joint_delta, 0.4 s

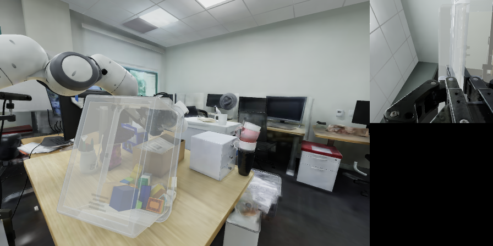R joints -1 62 -10 -61 -61 26 32, 444 -227 313, -90 -24 36, -34 -13 -93, 13. Camera 130 -592 351, 81 56 -18, 57 -82 4

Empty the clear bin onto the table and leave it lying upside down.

R535491462489370474348487
